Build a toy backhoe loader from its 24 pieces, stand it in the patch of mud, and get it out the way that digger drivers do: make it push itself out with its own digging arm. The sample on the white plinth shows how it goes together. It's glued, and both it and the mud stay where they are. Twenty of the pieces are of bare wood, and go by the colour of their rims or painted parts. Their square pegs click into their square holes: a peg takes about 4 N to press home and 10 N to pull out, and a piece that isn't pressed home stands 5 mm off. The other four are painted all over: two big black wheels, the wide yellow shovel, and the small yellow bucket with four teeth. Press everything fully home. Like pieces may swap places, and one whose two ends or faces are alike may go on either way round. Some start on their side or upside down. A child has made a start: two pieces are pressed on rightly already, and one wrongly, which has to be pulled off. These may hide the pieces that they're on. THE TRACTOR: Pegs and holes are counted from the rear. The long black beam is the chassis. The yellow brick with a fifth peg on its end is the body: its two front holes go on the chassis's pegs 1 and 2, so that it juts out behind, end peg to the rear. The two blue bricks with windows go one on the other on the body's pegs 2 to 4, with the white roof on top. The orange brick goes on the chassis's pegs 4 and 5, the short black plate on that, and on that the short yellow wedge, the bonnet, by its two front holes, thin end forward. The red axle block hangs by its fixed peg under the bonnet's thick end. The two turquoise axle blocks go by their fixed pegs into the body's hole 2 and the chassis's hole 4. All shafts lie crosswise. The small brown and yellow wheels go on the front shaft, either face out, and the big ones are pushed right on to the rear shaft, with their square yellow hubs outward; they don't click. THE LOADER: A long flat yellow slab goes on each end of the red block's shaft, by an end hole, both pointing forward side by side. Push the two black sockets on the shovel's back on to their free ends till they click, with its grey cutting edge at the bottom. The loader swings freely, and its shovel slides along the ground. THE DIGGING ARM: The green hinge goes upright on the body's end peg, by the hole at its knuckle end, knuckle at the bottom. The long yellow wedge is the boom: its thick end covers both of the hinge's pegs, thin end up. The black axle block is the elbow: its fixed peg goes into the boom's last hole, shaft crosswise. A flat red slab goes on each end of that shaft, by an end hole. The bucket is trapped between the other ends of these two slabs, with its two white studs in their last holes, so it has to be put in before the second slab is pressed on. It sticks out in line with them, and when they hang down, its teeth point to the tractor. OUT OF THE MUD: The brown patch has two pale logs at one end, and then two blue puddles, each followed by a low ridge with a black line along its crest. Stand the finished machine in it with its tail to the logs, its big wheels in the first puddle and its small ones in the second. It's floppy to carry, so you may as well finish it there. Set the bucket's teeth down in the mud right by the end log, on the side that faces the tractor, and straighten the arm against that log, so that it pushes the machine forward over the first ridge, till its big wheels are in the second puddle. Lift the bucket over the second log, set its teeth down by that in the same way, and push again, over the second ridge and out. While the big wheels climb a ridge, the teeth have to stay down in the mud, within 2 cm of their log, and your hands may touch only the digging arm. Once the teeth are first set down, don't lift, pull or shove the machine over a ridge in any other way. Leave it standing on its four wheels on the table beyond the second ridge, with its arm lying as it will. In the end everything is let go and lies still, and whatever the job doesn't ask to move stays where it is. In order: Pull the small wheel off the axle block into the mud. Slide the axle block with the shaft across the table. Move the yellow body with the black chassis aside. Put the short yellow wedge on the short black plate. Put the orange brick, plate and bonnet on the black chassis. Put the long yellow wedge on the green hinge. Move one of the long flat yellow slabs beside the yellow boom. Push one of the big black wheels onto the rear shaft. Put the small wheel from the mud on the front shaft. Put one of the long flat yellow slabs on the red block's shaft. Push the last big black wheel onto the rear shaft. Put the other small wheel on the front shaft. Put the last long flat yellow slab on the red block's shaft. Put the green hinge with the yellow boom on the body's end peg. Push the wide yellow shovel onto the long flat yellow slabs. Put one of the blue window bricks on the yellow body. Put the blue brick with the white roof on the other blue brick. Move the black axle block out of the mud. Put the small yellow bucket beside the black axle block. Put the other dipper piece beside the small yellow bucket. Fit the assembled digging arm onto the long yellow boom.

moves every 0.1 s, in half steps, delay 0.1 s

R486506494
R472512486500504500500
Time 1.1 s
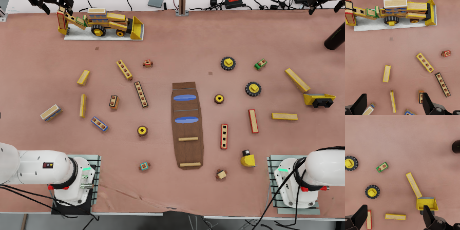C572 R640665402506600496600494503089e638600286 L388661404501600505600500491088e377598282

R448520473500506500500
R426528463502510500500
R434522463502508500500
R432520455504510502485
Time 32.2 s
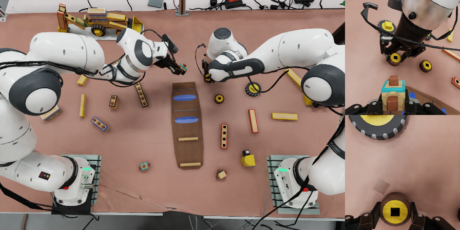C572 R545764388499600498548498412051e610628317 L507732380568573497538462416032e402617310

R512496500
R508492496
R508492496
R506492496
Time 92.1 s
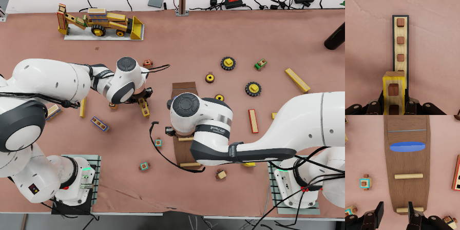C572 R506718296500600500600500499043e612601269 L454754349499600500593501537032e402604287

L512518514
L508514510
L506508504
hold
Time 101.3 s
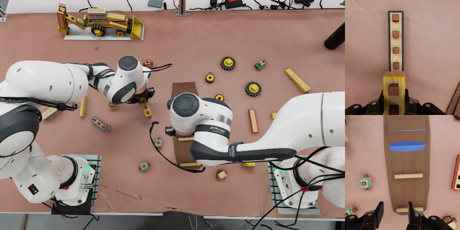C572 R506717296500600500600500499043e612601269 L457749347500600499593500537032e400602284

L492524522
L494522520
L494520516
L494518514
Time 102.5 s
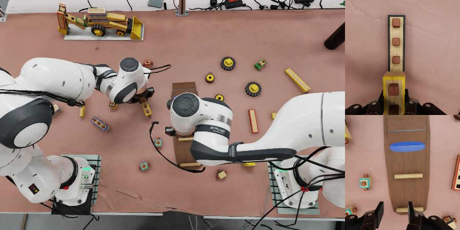C572 R506717296500600500600500499043e612601269 L456756350499600500593501538032e404605289

L498500504
L498500504
hold
hold
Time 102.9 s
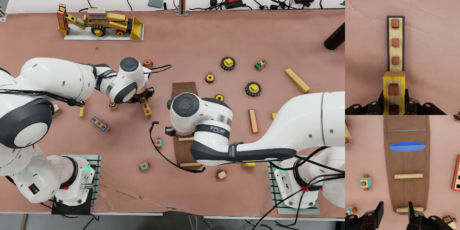C572 R506717296500600500600500499043e612601269 L456756351499600500593501537032e404606289

hold
hold
hold
hold
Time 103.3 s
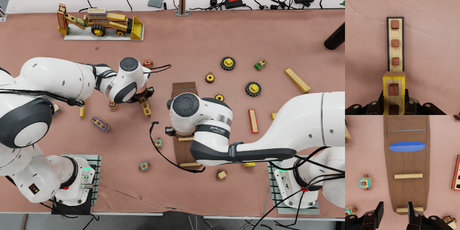C572 R506717296500600500600500499043e612601269 L455756351499600500593501536032e404606289

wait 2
L500502498
L502504498
L500504498
L500504498
L500504498
L500506498
L500506498
L500508498
L500508498
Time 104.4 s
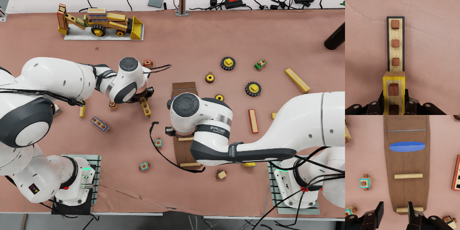C572 R506717296500600500600500499043e612601269 L455757351499600500593501536032e404606289

L500506498
L502504498
hold
L502502498
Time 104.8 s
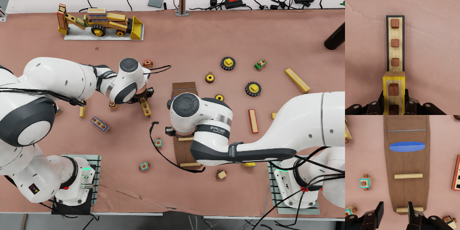C572 R506717296500600500600500499043e612601269 L455758351499600500593501536032e405606290

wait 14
L498508496
L498512496
L496516494
L494520492498500502490
L494524492
L492528490
L490532488496500504490
L488534488
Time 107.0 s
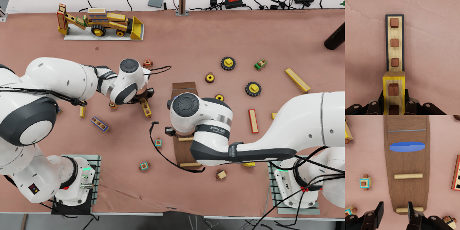C572 R506717296500600500600500499043e612601269 L455759351499600501593500537032e406607290

L488534486496500504490
L486540484496500506490
L484542484494500506490
L484546482494500506490
L484546482494500506490
L484546482494500506490
L484546482494500506490
L484546482494500506490
L488536486496500504490
L492528490
L494520492498500502490
L498510496
L498508498
L500504498500500500490
L500504498
L500504498
L500504498
L500504498
L500504498
L500504498
L500504498
L500504498
R500496508498506502500 L500490498
R500492516496512504500 L500474498
R500484530492520508500 L512448504498492496490
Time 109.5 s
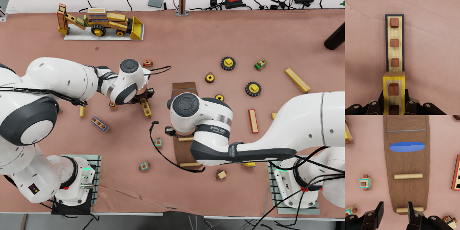C572 R506717296500600500600500498043e612601269 L455759351499600501593500537032e406607291

R500478542490528510500 L522424510496484492490
R499472552484536516511 L538406518494472486490
R497466560482544520511 L546396522492462482490
R497464566480548522510 L550394524492456478490
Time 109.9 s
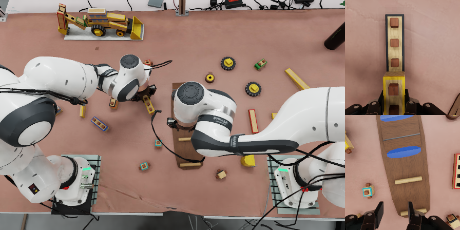C572 R507714303497600497599503484049e614600269 L460754353504600499590497543032e405606290

R499464568482550524500 L548398524492452478490
R501466568482550526500 L548402524494452478490
R503466566484550526500 L548404524494450478490
R507468566486550526500 L550404524496450476490
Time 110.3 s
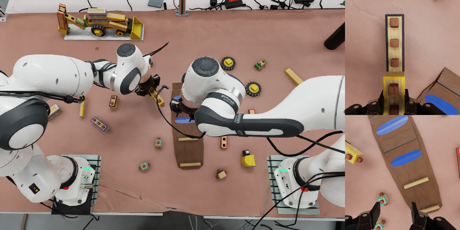C572 R507709315485599492591510460054e617599270 L470744358516599499577488562032e403604288

R511466566488550526500 L552404525496450476490
R513466566490550528500 L552404525500450476490
R515466568490550528500 L554404527502450476490
R519466570492552528500 L556404527504450474490
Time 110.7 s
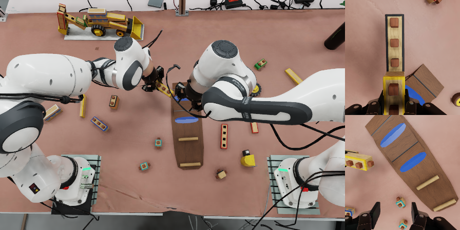C572 R508704326472596493577518439054e621598270 L480734362527596503559481579032e401603286

R521466570494552528500 L556402525506452474490
R523464572496552528500 L558402523506452474490
R525464570498550528500 L558402521508452476490
R529464572500550528500 L556404519508452476490
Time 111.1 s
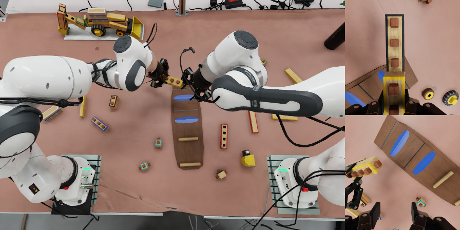C572 R511698337460591500557525421054e625597269 L490725367537592514536472589032e401603284

R531464572500552528500 L552408517508456478490
R535466574502552528500 L540418514508464482490
R537466572504550528500 L528426516508470486490
R531478552502536520500 L510440514506480490490
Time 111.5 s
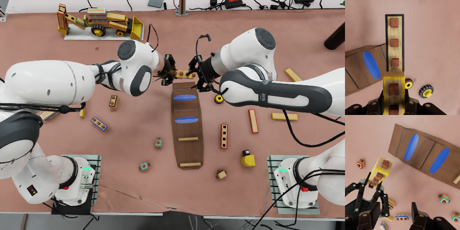C572 R514693349449585513532532411054e629596267 L500716369542587526514466593032e402602282

R530480546502534518500 L500448512504484494490
R528482544502532516500 L496454512504488496490
R526482542504530516500 L494456510504490496490
R524488540504526514500 L496458508504492496490
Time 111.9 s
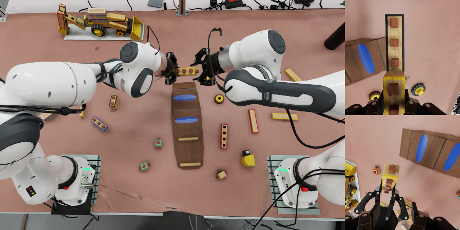C572 R517689356446581523514536408054e630596265 L502713370543585530506465593032e403602281

R520494536502524512500 L494460508504492496490
R518496532502520510500 L494460506504494498490
R512504526500516508500 L492462506504494498490
R506510522500512508500 L490464506
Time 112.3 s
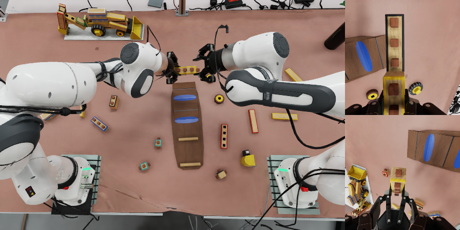C572 R519688360445578529505538408054e631596265 L503712370543585531503464593032e403602281

R500516520500510506500 L490466506
R498516518502508504500 L488466506
R496520518502506502500 L488466506
R494522518 L490470502
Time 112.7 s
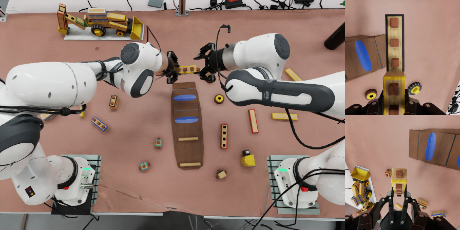C572 R519688361444577531501538408054e630596266 L503711371543584532502463593032e403602281

R496522518 L490476498
R496518516 L492488492
R496514516 L492500490
R496510516 L492508490
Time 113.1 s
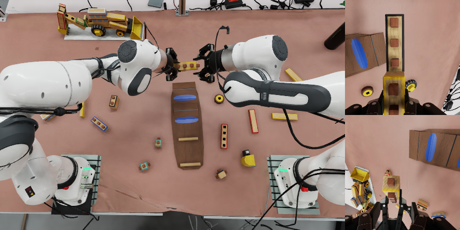C572 R519689362444577532501538408054e629596266 L503707372544583534501462592032e401601280

R498510516 L496508494
R498510516 L498504498
R498510514
R498508512
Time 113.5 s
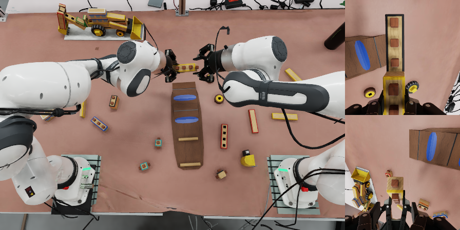C572 R518689362444576532499538407054e629596267 L502708371543584533501462593032e400601279

R498502510
R498498506 L502498504
R498494504
R500496500
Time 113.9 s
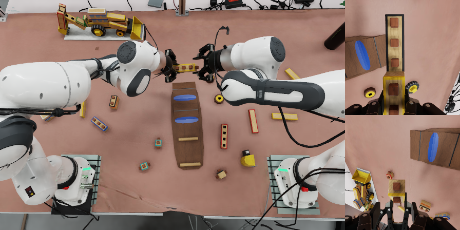C572 R518691364444576533497538408054e628597268 L502708371543584533501462593032e400601279

hold
hold
hold
hold
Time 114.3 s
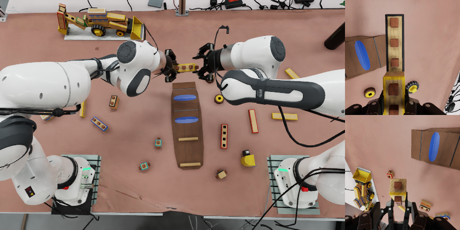C572 R518690364444576533498539408054e627597268 L502708371543584533501462593032e400601279

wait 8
R496506500
R492512504
R482524510
R472538516
R464544522
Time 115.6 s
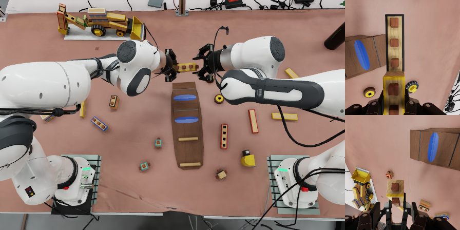C572 R518692364444576532498538407054e627597269 L502708371543584533501463593032e400601279

R460544528
R460538530
R462530528
R468522524
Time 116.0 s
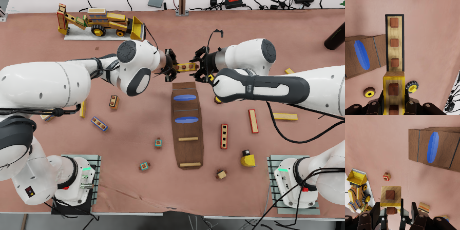C572 R515698365444577531499537407054e622598273 L502708371543584533501463593032e400601279

R472516520
R476512518
R478512516
R478512516
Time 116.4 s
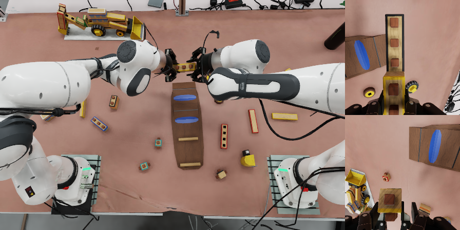C572 R512701367444577531499537407054e619599275 L502708371543584533501463593032e400601279

R480510516
R482510516
R484506516
R486504514
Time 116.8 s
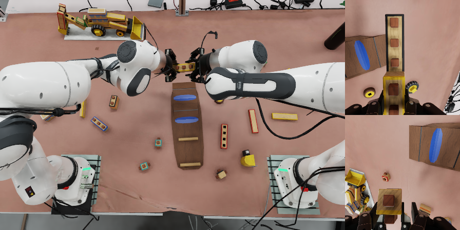C572 R511702367444577531499537407054e617600277 L502708371543584533501463593032e400601280

R488502514
R490502512
R490502512
R490502510
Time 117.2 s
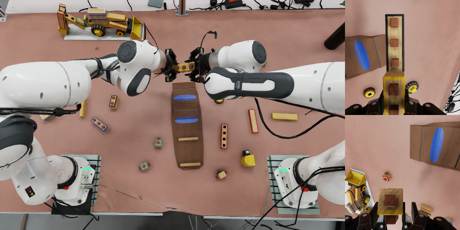C572 R511702368444577531499537407054e617600277 L502708371543584533501463593032e400601280

R492502506
R494502502
hold
hold
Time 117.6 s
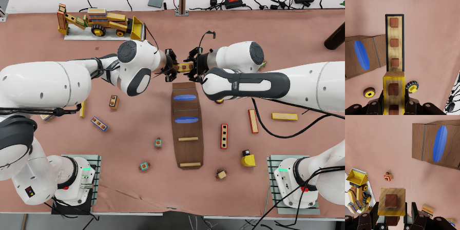C572 R509703369444576533498538408054e615601278 L502708371543584533501462593032e400601280

R502498500
R504498500
R504498500
R504498500
R504498500
R504498500
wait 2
R502498496
R500498496
R500498496
R502498496
R502498496
R502498498
R502498498
R502498496
R502496496
R502498496498498500460
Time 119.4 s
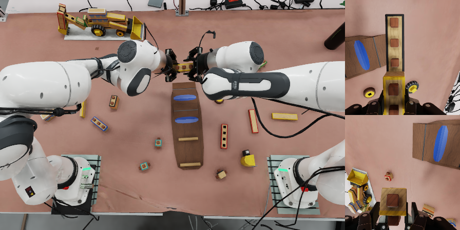C572 R509703369444576533498539408054e615601278 L502708371543584533501462593032e400601280

R504500496498498500460
R504502496498498500460
R504502498500498500464
R504502498500498500468
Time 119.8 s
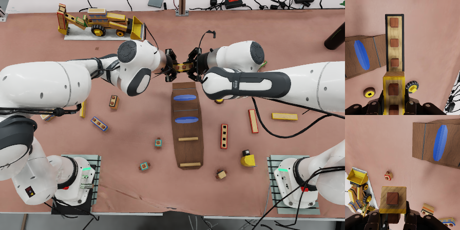C572 R509702369444576533498538408032e616601278 L502708371543584533501463593032e400601280

R504502498500500498468
R502502498500500498468
hold
hold
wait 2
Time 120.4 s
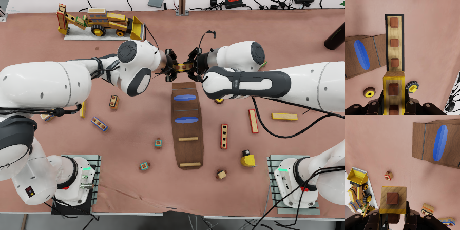C572 R509702369444576533498538408032e616601278 L502708371543584533501463593032e400601280

hold
hold
hold
hold
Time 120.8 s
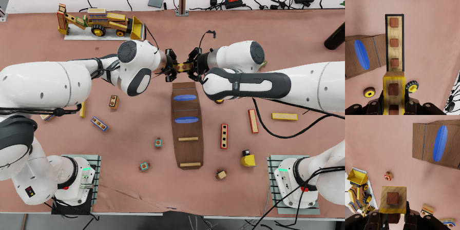C572 R509702369444576533498539408032e616601278 L502708371543584533501463593032e400601280

hold
hold
L496498500500500500514
L496496498500500500512
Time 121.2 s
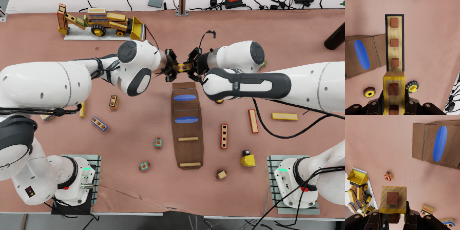C572 R509702369444576533498539408032e616601278 L502708371543584533501463593032e400601280

L496496498500500500512
L496496498500500500508
R498492504 L492488492
R496492504 L488480490
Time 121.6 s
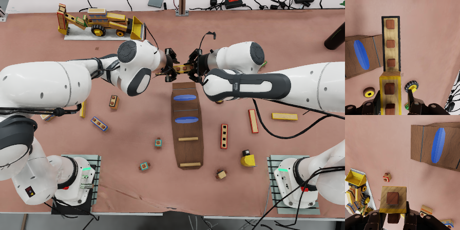C572 R510703368445577532499538408032e616601278 L502708371543584534501462593044e400601279

R496492504 L476458480
R496492504 L466438472
R496496504 L456424464
R496502502 L448420457
R498506496500494498490 L454438462
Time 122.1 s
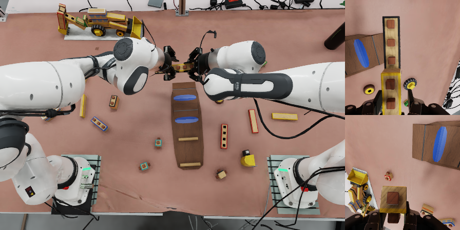C572 R510702369444576533498539408032e616601277 L501702370544583534502461592044e396599277

R498506490502490496490 L464464468
R500502482508480494490 L472488472496498504500
R502500476512472490490 L480504478496498504500
R504496464514462488490 L484508482496498504500
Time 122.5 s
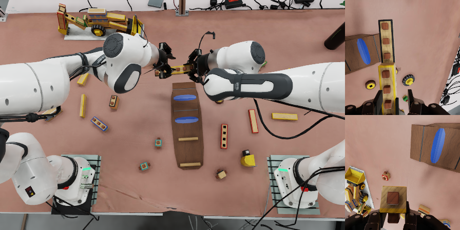C572 R510703367444577531504539408032e617601277 L497695368545582534502461592044e390597273

R508492456516454486490 L486506482496498504500
R512488452518450484490 L488500484
R514486452520450484490 L490496488
R516488452522450482490 L494492492
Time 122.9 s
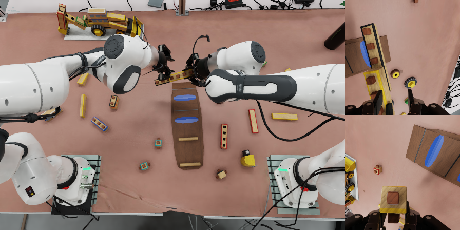C572 R509704361444579524527544415032e618600275 L496696367543584533502462592044e390597273

R516490450522448482490 L496494494
R516492450522448482490 L500498496
R516492452520448482490
R514490454520448484490 L504504500
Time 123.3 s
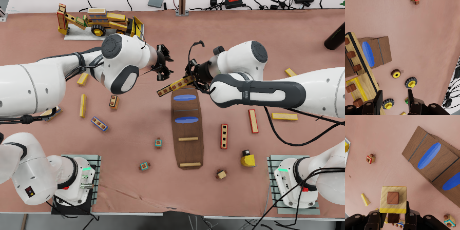C572 R511703353446583518551548429032e622598272 L495695366543584533502463593044e388597272

R512490454520448484490 L504502502
R508492456522448484490 L502502504
R506494458522448484490 L502502504
R502496460522448484490 L502502504
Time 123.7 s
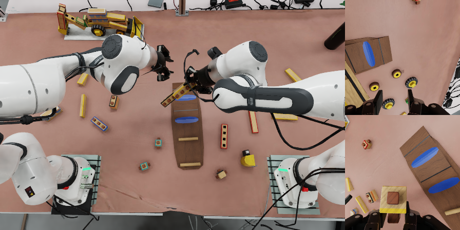C572 R512703345450586512571548449032e624597270 L495695366543584533502463593044e388597272

R498498462520448486490 L504502504
R496498464520448486490 L504502504
R494498464520446486490 L504502504
R492496464522446486490 L504502504
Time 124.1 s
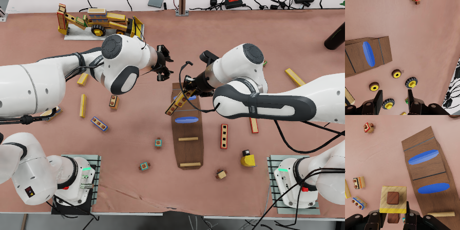C572 R512704339454589508584546471032e625597268 L495695366543584533502463593044e388597272

R488494464520446486490 L504502504
R484492464520446488490 L504502504
R482490462520446488490 L504502504
R480490464520446488490 L504502504
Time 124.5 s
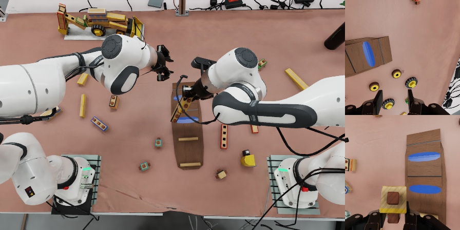C572 R512706333461592505592539502032e625597267 L495695366543584533502463593044e388597272

R480492462520446486490 L504502504
R478492464518446486490 L504502504
R476494464518446486490 L504502504
R472496466518446488490 L504500504
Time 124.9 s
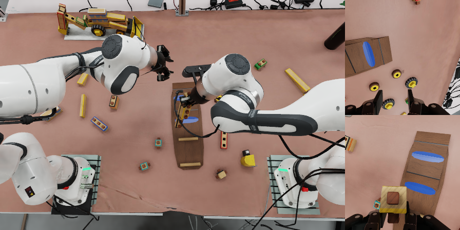C572 R511707326468595505591529529032e624597267 L495695366543584533502463593044e388597272

R470498468518446488490 L504500504
R468500468518444486490
R466504468518444486490
R462506468516444486490
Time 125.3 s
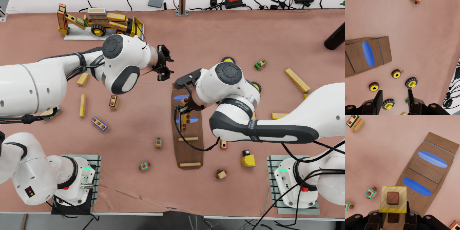C572 R510708320474596507582518554032e624597266 L496695366543584533502463593044e389597272

R460508470516446486490
R458510470516446486490
R456510470516444486490
R456510468514444484490
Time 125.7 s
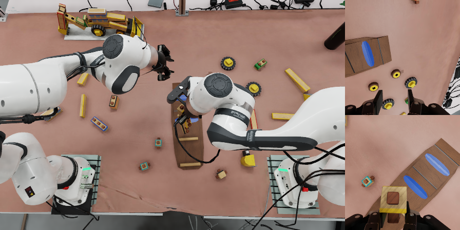C572 R508709315480597510567506574032e622597266 L496695366543584533502463593044e389597272

R456510466514444484490
R456510468514446484490
R454512468514446484490
R452514468516446484490
